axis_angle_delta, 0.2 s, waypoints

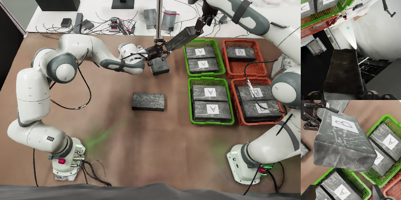R 548 -220 468, 2 0 -100, 76 -65 1, 88. L 614 -78 284, 45 -89 3, 79 41 45, 49. Camera -171 12 1095, 44 3 -90, 4 -100 -1

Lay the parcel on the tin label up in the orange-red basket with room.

right position: -0.4 0.5 1.4; rotation: -0.20 0.41 -0.89 2.2; gripper: 8.8
left position: -0.1 -0.7 0.2; rotation: 0.73 -0.68 -0.11 3.7; gripper: 0.9
